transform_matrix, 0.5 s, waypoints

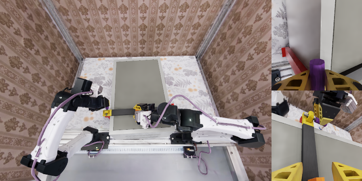R 87 21 288, 30 88 -37, 83 -4 56, 36. L 149 188 237, 22 -50 -84, 8 -85 52, 16. Camera -108 3 845, 50 3 -87, 0 -100 -3
right matrix: -0.472 0.830 0.297 0.087 0.475 -0.045 0.879 0.021 0.743 0.555 -0.373 0.288; gripper: 0.036
left matrix: 0.973 0.076 0.218 0.149 0.177 -0.849 -0.497 0.188 0.147 0.523 -0.840 0.237; gripper: 0.016

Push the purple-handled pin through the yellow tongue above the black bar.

right matrix: -0.472 0.830 0.297 0.087 0.474 -0.045 0.879 0.020 0.743 0.556 -0.373 0.288
left matrix: 0.956 0.041 0.291 0.170 0.181 -0.862 -0.474 0.187 0.232 0.505 -0.831 0.243; gripper: 0.000
